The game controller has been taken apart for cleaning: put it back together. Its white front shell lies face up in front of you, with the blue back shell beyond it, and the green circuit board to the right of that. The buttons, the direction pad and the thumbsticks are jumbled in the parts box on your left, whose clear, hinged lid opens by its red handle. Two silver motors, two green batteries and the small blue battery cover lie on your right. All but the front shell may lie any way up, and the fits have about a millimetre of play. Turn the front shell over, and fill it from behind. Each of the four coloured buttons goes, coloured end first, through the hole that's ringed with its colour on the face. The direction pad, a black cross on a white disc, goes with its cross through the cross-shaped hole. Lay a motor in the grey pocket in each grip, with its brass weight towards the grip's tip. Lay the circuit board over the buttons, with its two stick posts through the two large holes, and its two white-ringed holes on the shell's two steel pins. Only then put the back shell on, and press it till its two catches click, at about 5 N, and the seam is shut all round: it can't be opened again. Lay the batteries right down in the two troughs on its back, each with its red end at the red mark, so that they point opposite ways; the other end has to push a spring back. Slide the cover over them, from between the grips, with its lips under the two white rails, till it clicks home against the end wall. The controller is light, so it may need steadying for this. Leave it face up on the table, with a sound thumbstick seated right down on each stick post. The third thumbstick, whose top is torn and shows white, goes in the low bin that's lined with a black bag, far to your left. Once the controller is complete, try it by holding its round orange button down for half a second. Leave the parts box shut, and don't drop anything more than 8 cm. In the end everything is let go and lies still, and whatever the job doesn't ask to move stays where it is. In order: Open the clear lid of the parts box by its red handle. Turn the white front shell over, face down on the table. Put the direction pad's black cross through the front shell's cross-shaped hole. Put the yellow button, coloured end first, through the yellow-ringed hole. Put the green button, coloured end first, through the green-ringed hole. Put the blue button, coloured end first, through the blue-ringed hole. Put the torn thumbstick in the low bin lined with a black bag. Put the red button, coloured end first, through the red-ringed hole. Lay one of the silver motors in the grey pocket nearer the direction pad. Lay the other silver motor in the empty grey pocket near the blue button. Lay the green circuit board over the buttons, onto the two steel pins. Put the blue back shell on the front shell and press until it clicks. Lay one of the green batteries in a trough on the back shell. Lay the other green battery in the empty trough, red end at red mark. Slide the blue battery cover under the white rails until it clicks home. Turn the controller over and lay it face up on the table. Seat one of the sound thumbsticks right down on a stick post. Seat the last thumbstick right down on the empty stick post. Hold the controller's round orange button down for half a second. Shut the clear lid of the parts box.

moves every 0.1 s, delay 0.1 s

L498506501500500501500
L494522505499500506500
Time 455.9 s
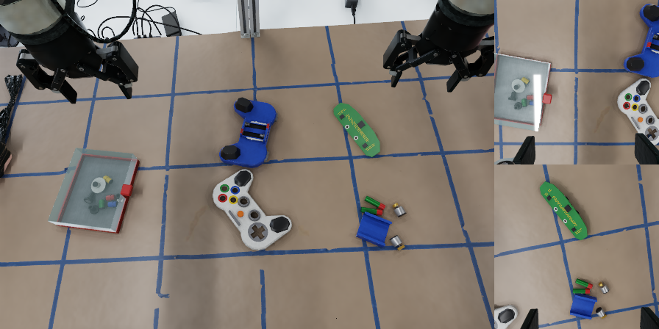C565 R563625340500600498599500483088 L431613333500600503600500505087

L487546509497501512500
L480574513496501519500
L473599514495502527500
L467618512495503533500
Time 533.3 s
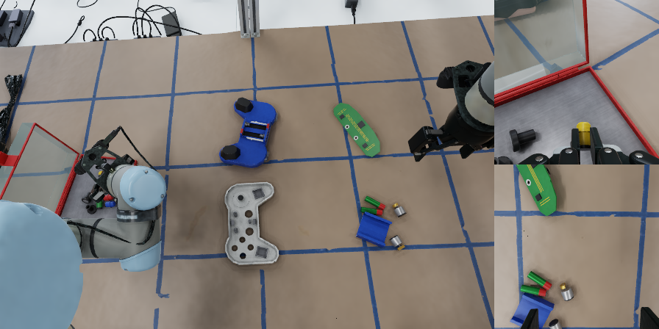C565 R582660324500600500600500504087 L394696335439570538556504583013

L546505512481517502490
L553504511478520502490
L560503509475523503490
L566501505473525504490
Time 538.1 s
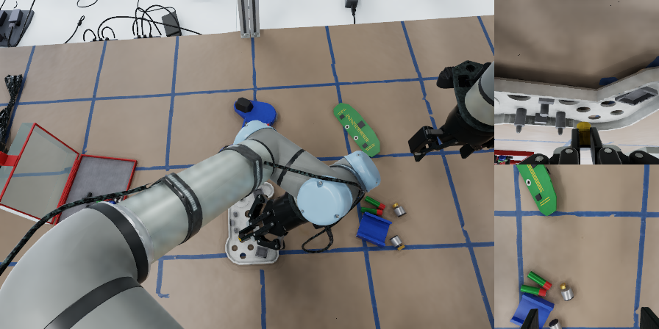C565 R582660324500600500600500504087 L482697294427564478529500404013

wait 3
L500501500
L500503500
L500504500
L500506500
L499506499
L499506499
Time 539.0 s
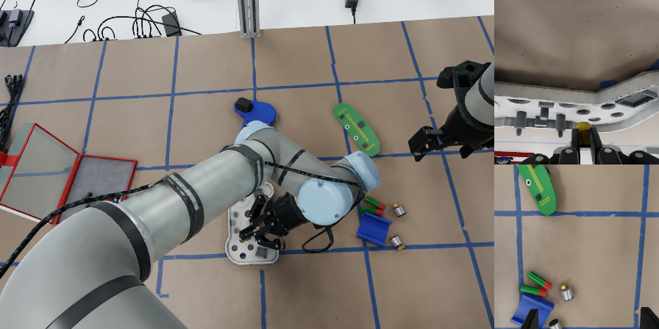C565 R582660324500600500600500504087 L482697294427564478528499404013

L499505499
L499505499
L499505499
L499505499
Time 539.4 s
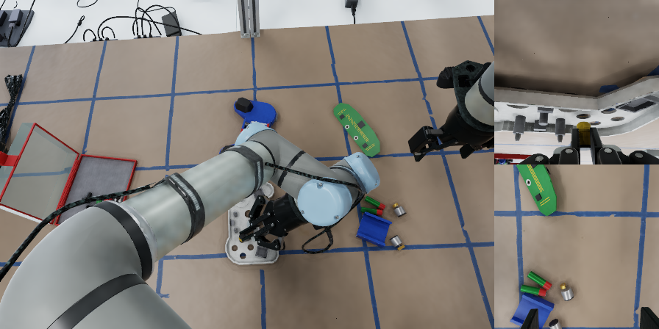C565 R582660324500600500600500504087 L482699294427564478528499404013

L499505499
L499504499
L499504499
L500504500
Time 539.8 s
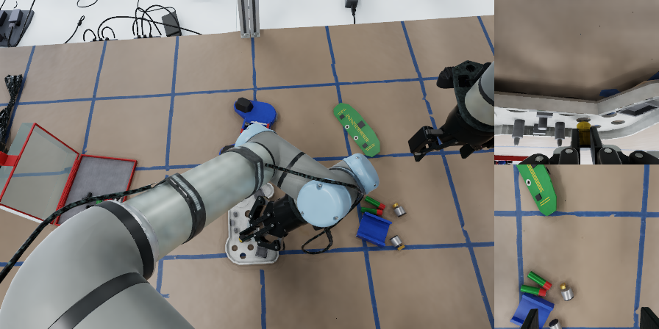C565 R582660324500600500600500504087 L482699294427564478528499404013

L500505500
L500505500
L500504500
L500503500
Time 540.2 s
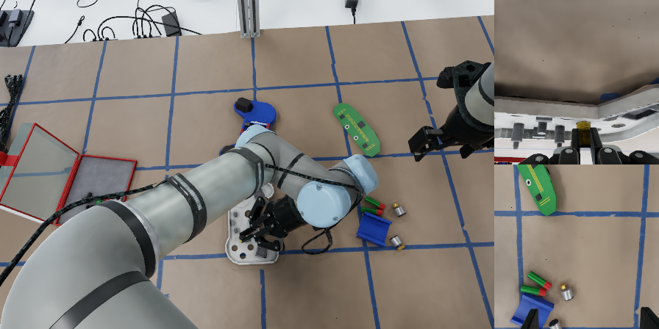C565 R582660324500600500600500504087 L482700294427564478528499404013

L499502500
hold
hold
hold
hold
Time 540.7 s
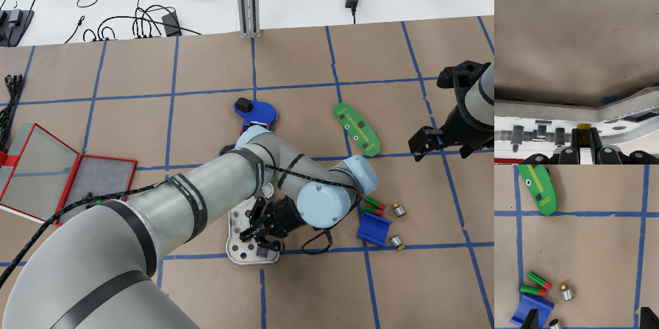C565 R582660324500600500600500504087 L482701294427564478528499404013

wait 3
L500499500500500500514
L500499500500500500508
L500493500500500500508
L500487500500500500508
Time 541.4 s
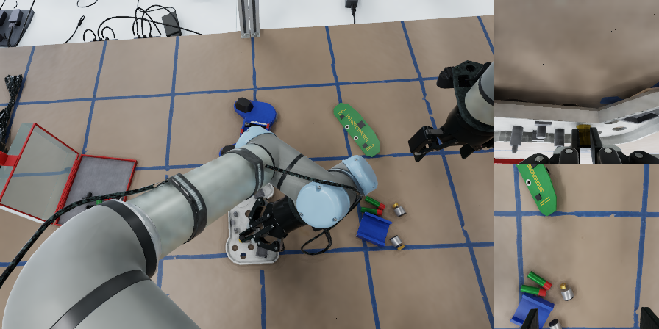C565 R582660324500600500600500504087 L482701294427564478529499404016

L501482500
L501477501
L502478501
L501477501
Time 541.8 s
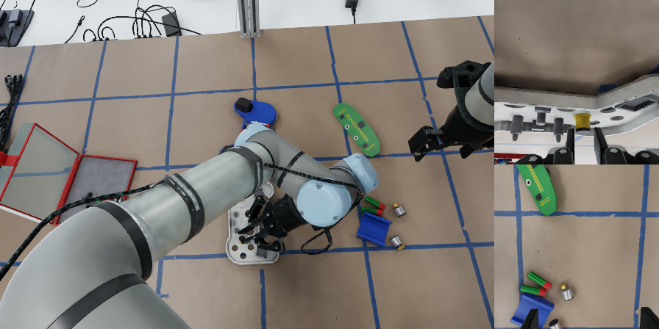C565 R582660324500600500600500504087 L482698293426564477529499404021

L501476501
L501478501
L502483501
L502489501
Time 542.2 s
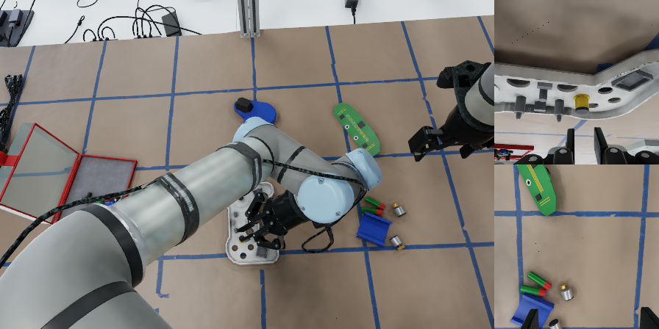C565 R582660324500600500600500504087 L482693293426564477529499404021

L502493501
L501496501
L501497501
L501497501
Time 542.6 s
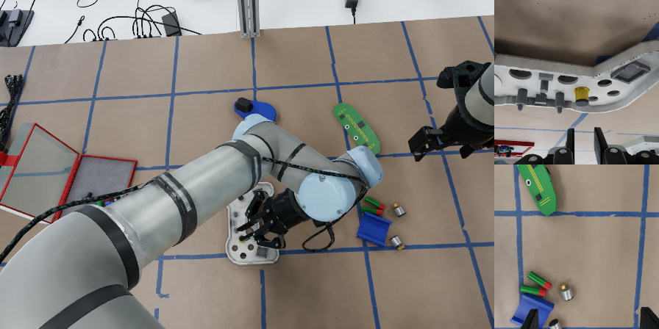C565 R582660324500600500600500504087 L482691294426564477529499404021

L501498501
L501498500
hold
hold
hold
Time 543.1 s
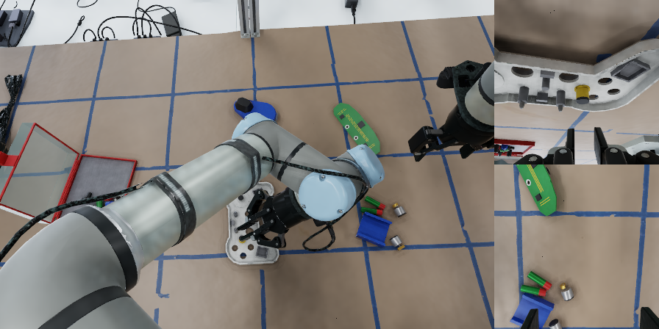C565 R582660324500600500600500504087 L482690294427564478529499404021

hold
L497502503501498499500
L487505511503492497500
L471509523506484493500
L451514537509474489500
L431518550513465485500
L412521560517456481500
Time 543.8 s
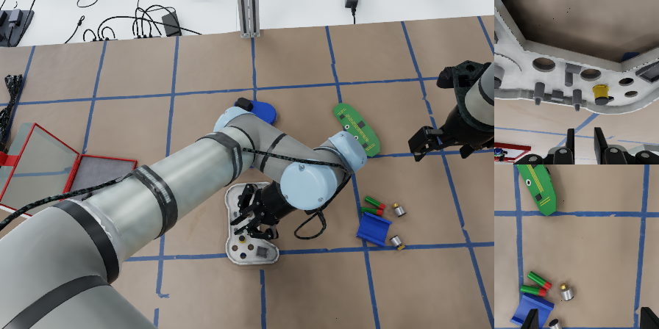C565 R582660324500600500600500504087 L476692299433569473539502408021

L395522566522450479500
L414517552518459484500
L404515551521456484500
L393512549523454484500
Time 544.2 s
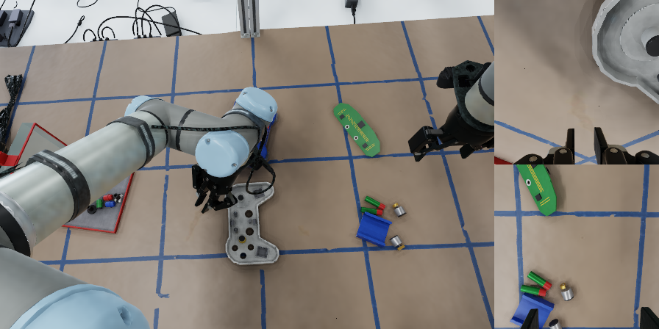C565 R582660324500600500600500504087 L455697313457583464571506429021

L377509549527449483500
L400506537522460487500
L394503532524459488500
L392499525525460490500
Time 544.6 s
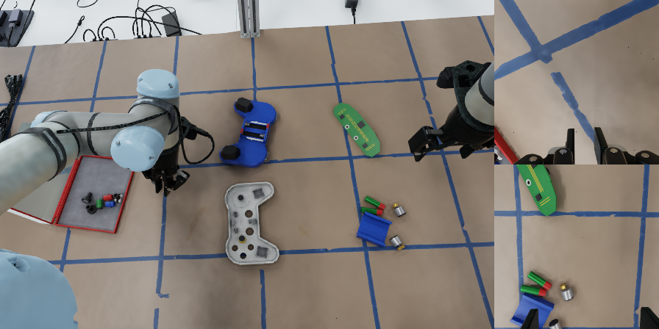C565 R582660324500600500600500504087 L429699324482594470592506462021

L388496520526459491500
L391494514525461493500
L404493508522467495500
L427494503516475496500
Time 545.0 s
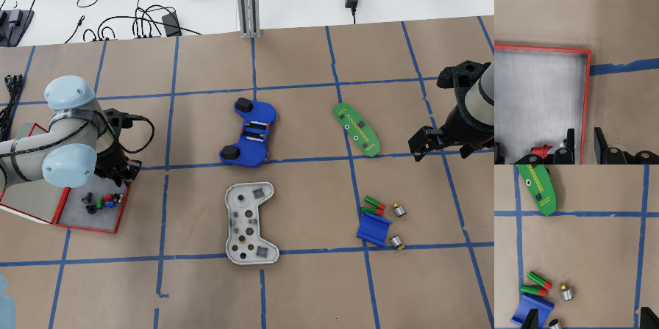C565 R582660324500600500600500504087 L404698330497599487600503495021

L452496500511484498500
L472498499506491499500
L486499499503495499500
L493500499
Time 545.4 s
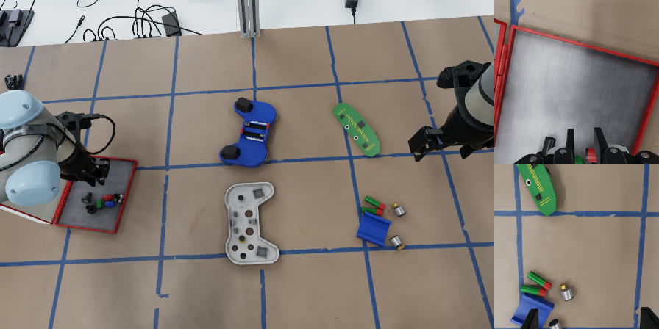C565 R582660324500600500600500504087 L390697330500600497599500511021

L496500499
L498501499
hold
hold
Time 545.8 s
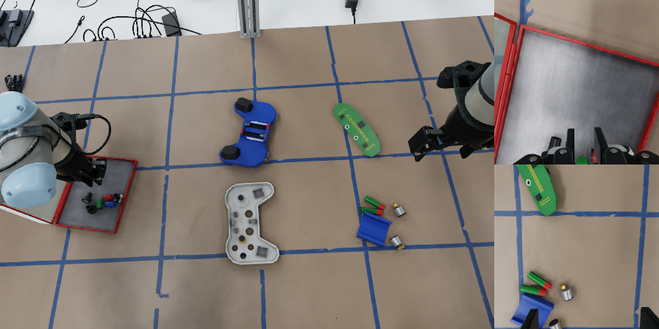C565 R582660324500600500600500504087 L388697330501600498599500513021

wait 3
L500503500
L500506500
L500512500
L500517499
L500519499
L500519499
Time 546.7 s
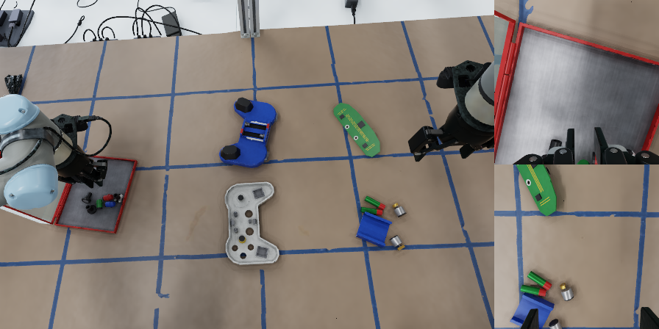C565 R582660324500600500600500504087 L388699330501600498599499513021

L501516497
L501512494
L501508491
L501505489
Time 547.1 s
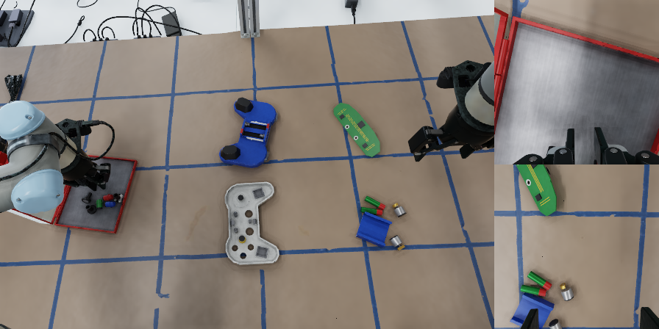C565 R582660324500600500600500504087 L388703329501600498599499513021

L501503488
L501501488
L501499489
L501499490
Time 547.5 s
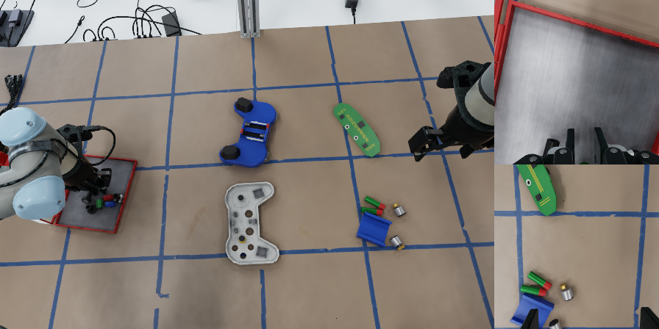C565 R582660324500600500600500504087 L389704327501600498599499513021

L501499491
L501499492
L501499493
L500499494
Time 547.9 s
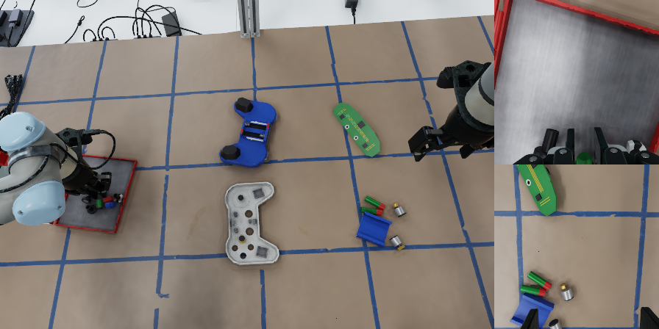C565 R582660324500600500600500504087 L389704324501600498599499513021

L500499495
L500499495
L500499496
L500499496
